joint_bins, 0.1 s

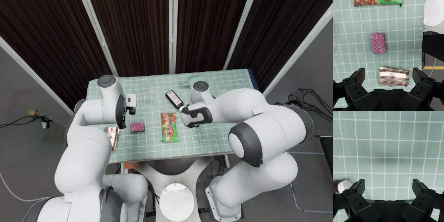R joints 33 -2 -16 -154 -3 152 61, 390 -136 104, -1 -1 -100, -100 -4 1, 85. L joints -1 -33 0 -158 -1 126 46, 350 243 246, 1 0 -100, -100 3 -1, 85. Camera -102 48 1158, 47 -2 -88, -7 -100 -1

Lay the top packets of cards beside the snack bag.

124 122 126 126 125 124 125 255 128 132 128 127 128 132 128 255
